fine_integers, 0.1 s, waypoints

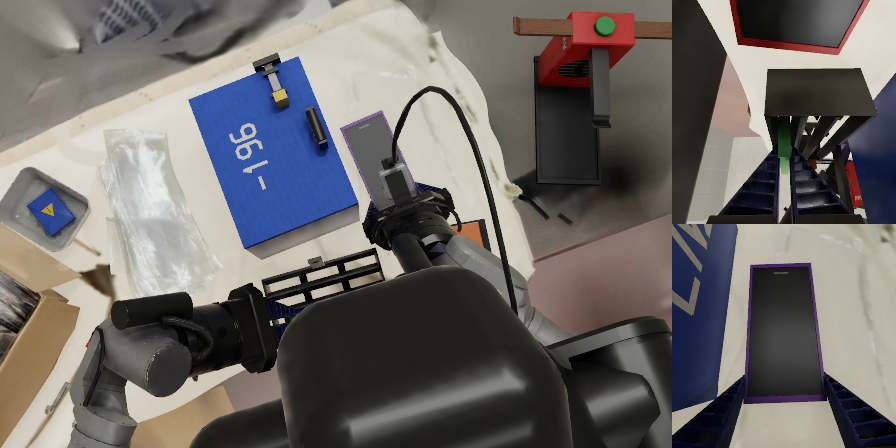R 319 -152 8, 65 1 -76, 10 -99 6, 76. L 176 56 52, -2 -62 -78, 100 -3 0, 11. Camera 125 9 1110, 16 -5 -99, -30 -95 0
31906,-15239,812,29156,1740,10817,7601,17579,5630,5199,18606,18110,-6504,1092

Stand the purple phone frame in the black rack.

31711,-15281,2025,29184,1751,10807,3493,17582,5684,5102,18583,18108,-6546,2324
